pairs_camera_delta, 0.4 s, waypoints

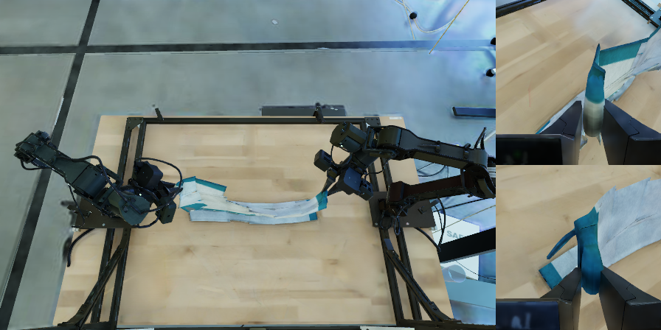R 233 75 901, -50 65 58, -83 -56 -9, 11. L -198 68 849, 69 -8 72, 63 55 -55, 12. Camera 1049, 1 -41 -91

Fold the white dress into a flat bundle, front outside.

R: position x=+0 y=-21 z=-7 rotation rx=-1.3 ry=-0.6 rz=+2.0 grip=-11 | L: position x=+0 y=-24 z=-10 rotation rx=+4.3 ry=+0.3 rz=+0.2 grip=-12
